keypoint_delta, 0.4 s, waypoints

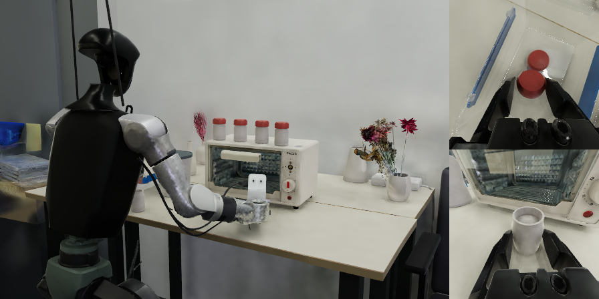R 84 390 1220, 4 21 98, 100 2 -5, 41. L -314 378 1526, 5 82 57, 100 -1 -8, 42. Camera 412, 0 18 98, 100 0 0

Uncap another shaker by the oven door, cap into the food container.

R501500499511500500489500501 L499504500487501502510499501
